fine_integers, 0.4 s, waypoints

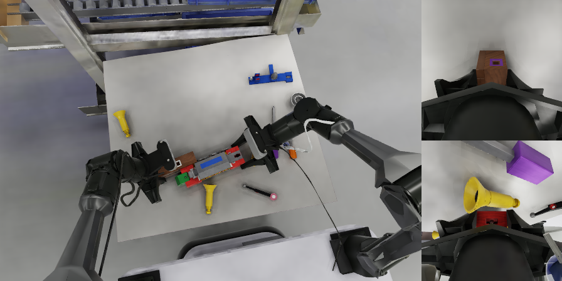R 305 -35 22, -15 70 -70, -98 -20 1, 50. L 299 197 16, 5 -27 -96, 98 20 -1, 32. Camera 161 84 750, 27 -6 -96, -19 -98 1
30529,-3466,2201,-19565,15960,8232,4981,29877,19739,1593,18410,22647,-2695,3162

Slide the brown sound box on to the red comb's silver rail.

30535,-3443,2195,-19544,15985,8246,771,30203,19022,1665,18402,22617,-2624,0
